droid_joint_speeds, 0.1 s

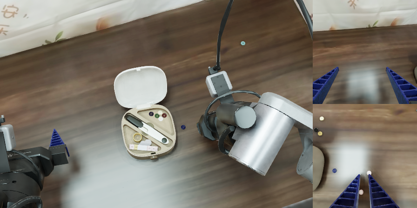R joints -19 -32 32 -110 -14 79 -48, 383 -182 31, 47 1 -88, 3 -100 0, 20. L joints 4 8 0 -120 14 53 95, 439 218 115, 81 -13 -57, -14 -99 2, 103. Camera 153 38 881, 34 -11 -94, -31 -95 0

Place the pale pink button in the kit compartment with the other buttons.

[0.10, -0.04, -0.06, -0.02, -0.01, -0.10, 0.01, 0.79, 0.00, 0.00, 0.00, 0.00, 0.00, 0.00, 0.00, 0.00]
